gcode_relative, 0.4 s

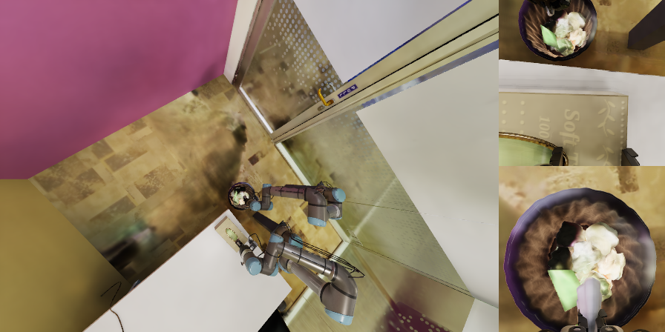R 391 331 468, 0 0 -100, -99 16 0, 9. L 273 588 803, 0 0 -100, -100 -6 0, 53. Camera 806 511 1909, -12 -28 -95, -60 -75 29

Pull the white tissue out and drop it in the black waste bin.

T1 G91 G1 X0.4 Y-2.4 Z-4.7 A0.0 B0.0 C0.0 S0.4
T2 G91 G1 X1.9 Y-7.1 Z-10.3 A0.0 B-0.1 C4.3 S12.9
